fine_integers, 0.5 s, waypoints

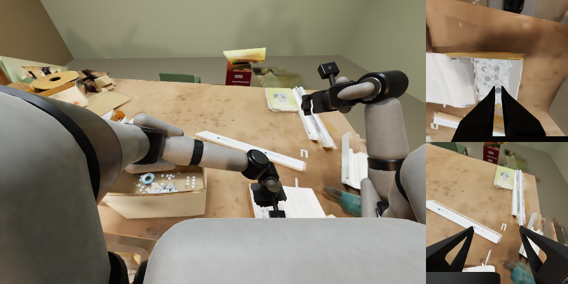R 553 -309 345, 75 -13 -65, 2 -98 21, 89. L 307 -124 83, -6 0 -100, -4 100 0, 11. Base. Camera 62 58 659, 70 0 -72, 0 -100 0
55283,-30939,34470,26918,1509,12141,8913,30681,-12406,8289,617,-30855,17,1141,0,0,0

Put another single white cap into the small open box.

55283,-30943,34452,26926,1507,12167,8912,30739,-12508,6926,692,-30874,32,559,-1,2,-1
